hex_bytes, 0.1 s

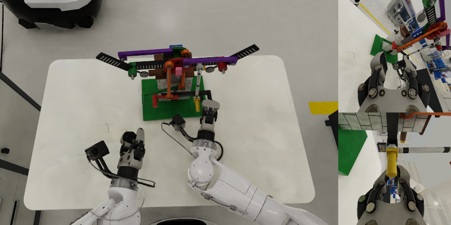R 143 783 369, 19 1 98, 0 -100 1, 14. L -98 712 236, 13 13 98, 63 -77 2, 40. Camera 897, 0 92 39, 100 0 0

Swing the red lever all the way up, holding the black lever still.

800800800800800800F1681D7F77DD7FD7F8804AE3
